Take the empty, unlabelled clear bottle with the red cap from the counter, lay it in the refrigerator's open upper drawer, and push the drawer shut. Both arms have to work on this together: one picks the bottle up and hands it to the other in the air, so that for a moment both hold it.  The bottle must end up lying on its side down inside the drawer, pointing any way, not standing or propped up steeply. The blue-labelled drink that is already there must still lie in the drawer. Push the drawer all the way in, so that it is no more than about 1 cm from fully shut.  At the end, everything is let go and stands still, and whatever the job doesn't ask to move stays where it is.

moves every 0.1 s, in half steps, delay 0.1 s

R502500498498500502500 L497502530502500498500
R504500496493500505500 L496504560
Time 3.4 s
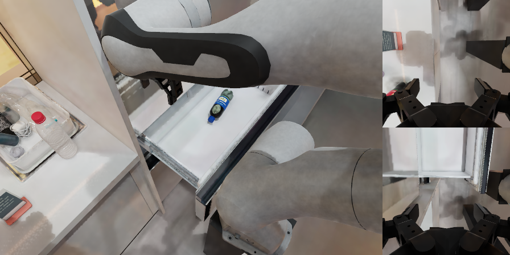C557 R479626356499600501579501438085e566546275 L394626254500600502577501436085e486545178

R504498496491500507500 L495506582504500496500
R507498495487500511500 L495510602505498492500
R507498491485498512500 L494512612505498490500
R507496487482498514500 L492514616503498488500
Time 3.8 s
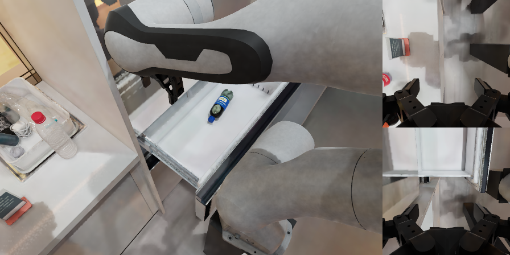C557 R479626357497600499578501438085e566546275 L393625262500600505576503436085e482543181

R506496484485498512500 L492514594503496490500
R506496481483498512500 L492514594503496490500
R508494479483498512500 L494512598503496490500
R510494477480496514500 L495510606505496490500
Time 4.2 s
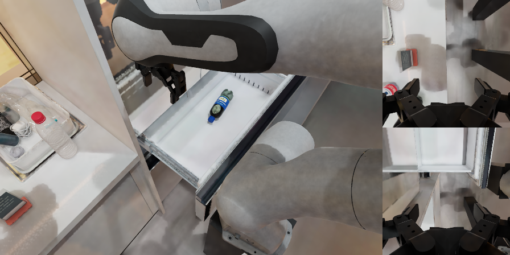C557 R480626357492599493578502437085e567546276 L392627275503600506577502436085e474539188

R508494479483496512500 L497508590505496492500
R508492477483496512500 L496510594505496492500
R506492477483496512500 L496510598505496492500
R507492475480496514500 L497510606505496490500
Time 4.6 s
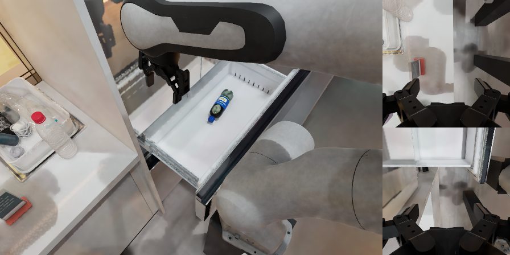C557 R481626357488598487577501437085e568546276 L391627288504600509577502436085e467538195

R504492476483496512500 L499510590505498492500
R506492477482496514500 L496512594505498490500
R504492476482496514500 L496514598505496490500
R506490477480496516500 L495512608505496490500
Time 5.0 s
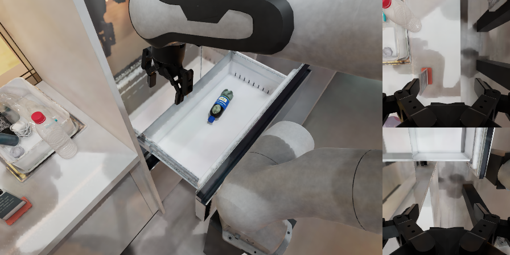C557 R483626356483597481577501437085e569547277 L390628300506599511577502436085e460537203

R504492476482496514500 L496512592505496492500
R504490476482496514500 L498512596505496492500
R504490476482496514500 L498512600505496490500
R504490476482496514500 L497510608505496490500
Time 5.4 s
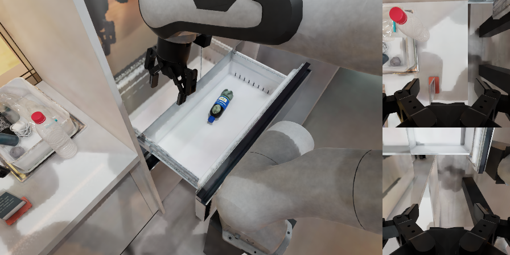C557 R484626355478594475577501437085e570547278 L389628312508599513577502436085e454538210

R504490478484496514500 L496510592505496490500
R502490478484496514500 L496512596505496490500
R502488478484496514500 L498514600505496490500
R502488478485496512500 L497512602507496491500
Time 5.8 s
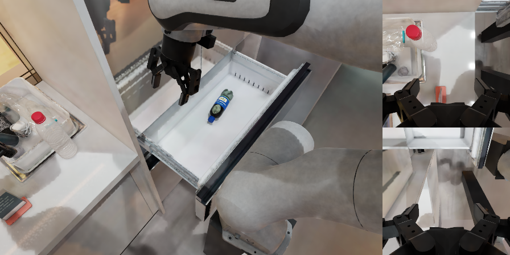C557 R485626354474592470577501436085e571547278 L388629324510598515577502436085e448540218

R502490478485496512500 L498510594505496490500
R500490480487496511500 L499510584505496492500
R498490482489496509500 L499510572505496492500
R498490482491496509500 L502508562505498492500
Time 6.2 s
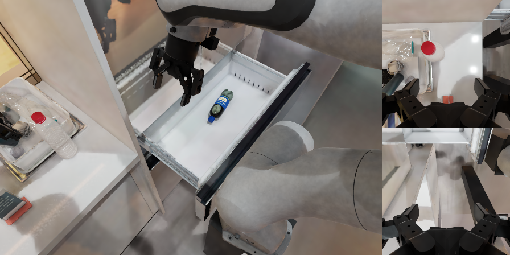C557 R486626353471590466577501436085e572547279 L387630335512598518577502436085e443542225

R496490481491496507500 L502508555503498492500
R498490484491496507500 L503506547503496492500
R497490486493498507500 L506506541503496492500
R499492492495498506500 L506506537501496492500
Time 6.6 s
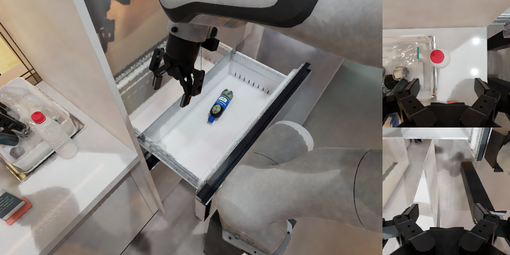C557 R485625352470588463578501437085e573548279 L386630341513597519577502436085e440544229

R500496496 L507506533501498494500
R502498498 L509506533501498494500
L509506529501498494500
L510506523501496494500
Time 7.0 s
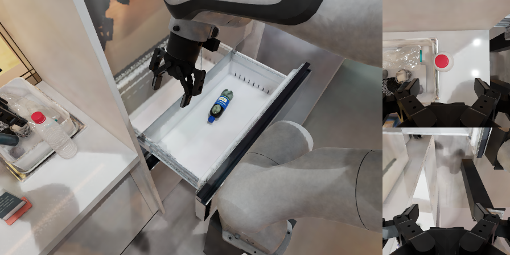C557 R485624351468587462578501438085e574548279 L386630345513597520577503436085e439546231

L508506517501496494500
L508506515499496494500
L509506513499498494500
L509506513499498494500
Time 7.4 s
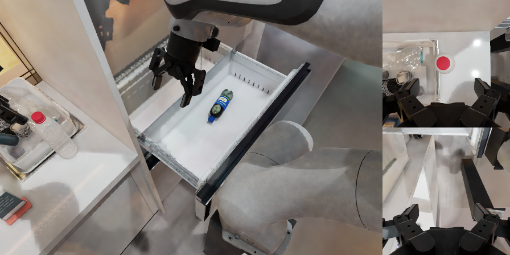C557 R485624351468587462578501438085e574548279 L386630346513597520577503437085e438546232

L507506511501498494500
L505504507
hold
hold
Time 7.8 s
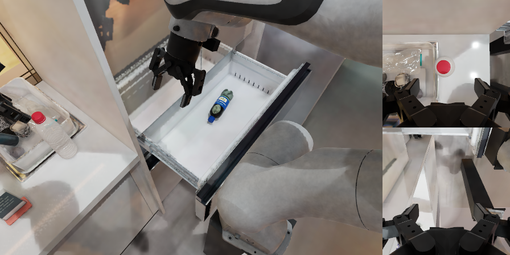C557 R485624351468587462578501438085e574548279 L387631347515597520578501437085e437547233

L500496498
L500496498
hold
hold
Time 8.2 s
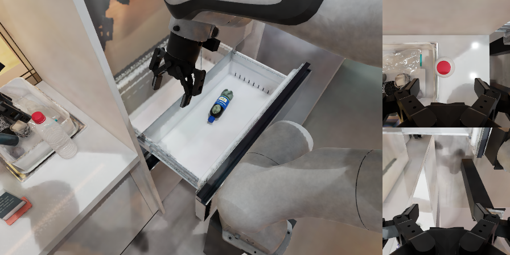C557 R485624351468587462578501438085e574548279 L387631348516597520578500438085e437547234

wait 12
L505528507
L510554519
L511566525
L510584537
L507594545
L504574539
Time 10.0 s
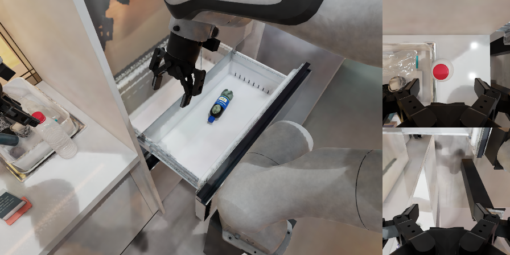C557 R485624351468587461578501438085e574548279 L389639349517597520578499437085e436548235

L501550530
L498524524
L494506517
L494500517502500504460
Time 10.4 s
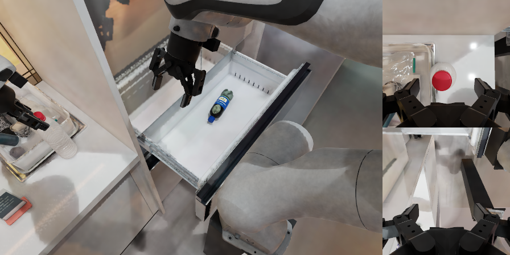C557 R485624351468587461578501438085e574548279 L390646351517596520578499437085e434551239

L494502516502500504460
L495506512500500502460
L493508505498500502460
L492510503498500502460
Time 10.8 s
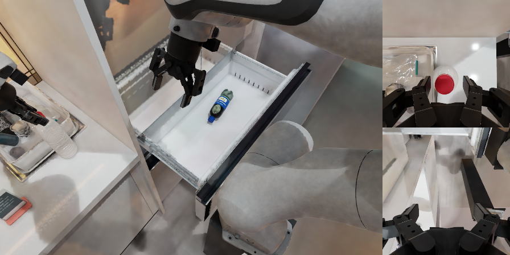C557 R486624351468587461578501438085e574548279 L391645353516596521578500438046e434551239

L492508501498500502460
L494504499498500502471
L496506496498500502471
L498504496498502502471
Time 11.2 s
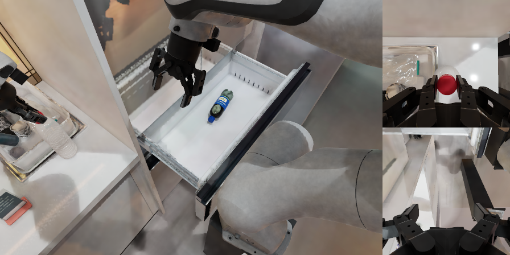C557 R486624351468587461578501438085e574548279 L390646354516596521578500438030e434551240

L498504496
L498504496
L498504496
L498504496
L507468487
L518430478500500498490
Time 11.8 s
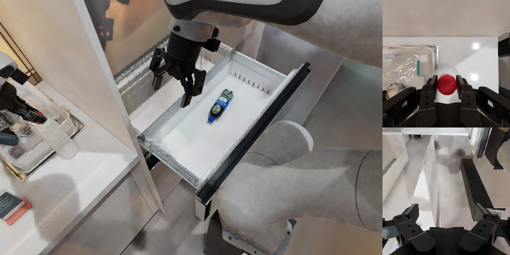C557 R486624351468587461578501438085e574548279 L390646354516597521578501437030e434551240

L542428460502500496490
L564432444507500495490
L584446428509498493490
L579464434509498493490
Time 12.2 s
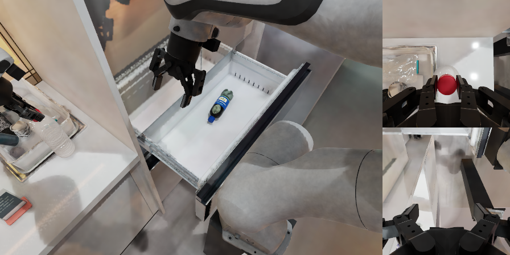C557 R486625351468587461578501438085e574548279 L392640351516597520578501437030e437549236

L585476432511498491490
L589480433513500491490
L596484428515500490490
L579484440513500493490
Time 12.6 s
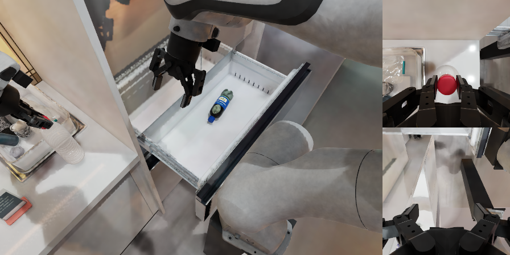C557 R486625351468587461578501438085e574548279 L402638343518596522578499438030e443543228

L579482436513500493490
L581480434515500493490
L590482429517502492490
L575482439515500493490
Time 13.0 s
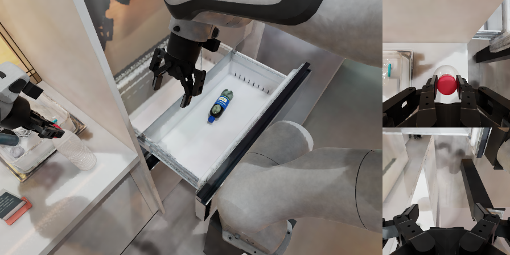C557 R486625351468587461578501438085e574548279 L412638336522595525578498438030e450540221

L577484436515500495490
L579482434515500495490
L588484429517500494490
L573486439515500495490
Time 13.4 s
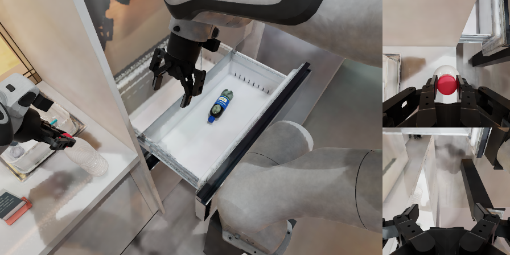C557 R486625351468587461578501438085e574548279 L421637329524593527578498437030e457538212

L575486435517500496490
L579486436517498494490
L587488433519498492490
L570488443517498494490
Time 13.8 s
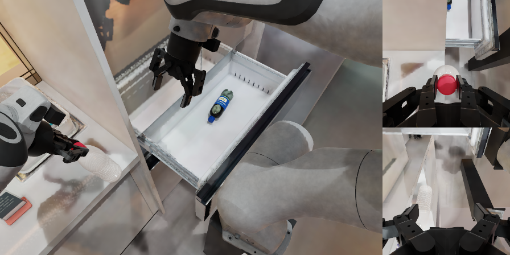C557 R486625351468587461578501438085e574548279 L431636322528591531578498437030e463537203

L576488450523498490490
L583486458530498485490
L582490462532498483490
L583490472536498480490
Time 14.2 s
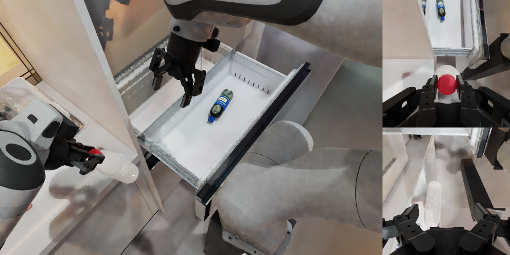C557 R486625351468587461578501438085e574548279 L443635317534586538578497437030e468538194

L580488486543498474490
L572488503547498471490
L563490515547496471490
L552488525545496471490
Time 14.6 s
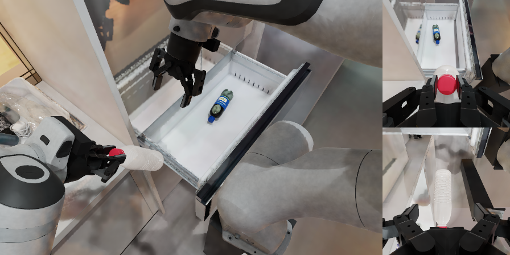C557 R486625351468587461578501438085e574548279 L455635318546571553577498436030e468538189

L543488535545496471490
L525492529532496479490
L523486531533496477490
L524472537535496473490
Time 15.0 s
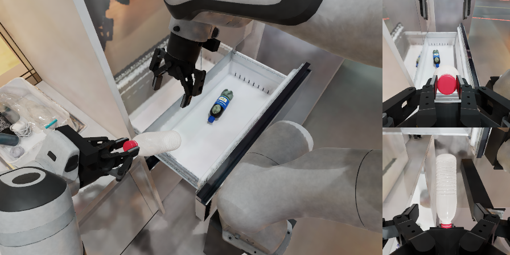C557 R486625351468587461578501438085e574548279 L463633323554553565577499437030e464538190

L526456541541496470490
L526452543541496470490
L515464534532496481490
L504478523521496490490
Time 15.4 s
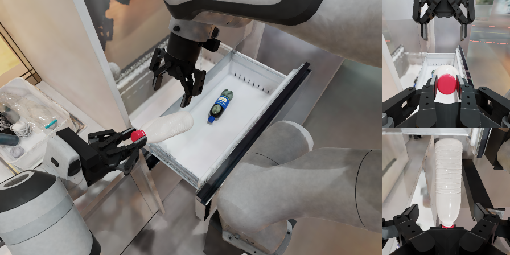C557 R485624351468587461578501438085e574548279 L467629327561534572577498436030e462537194

L497486514513494495490
L495486510510494497490
L495484506510494497490
L497486506510494497490
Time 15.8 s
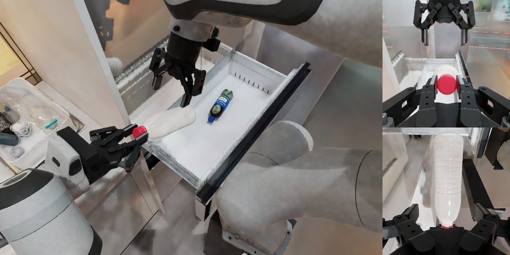C557 R485624351468587462578501438085e574548279 L468628329561530573577499436030e461537196

L498490504508494499490
L498494500
L500498496
L501500494
